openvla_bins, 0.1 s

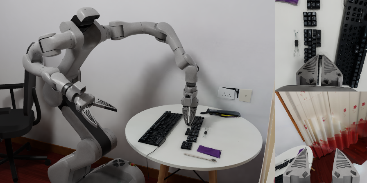R -148 121 1413, 77 51 -38, -63 51 -58, 119. L 311 191 1854, 0 94 34, -94 -11 31, 13. Base. Camera 842, 0 -94 -34

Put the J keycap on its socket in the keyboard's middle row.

128 128 128 128 128 128 253 122 121 127 129 131 129 20 128 128 128
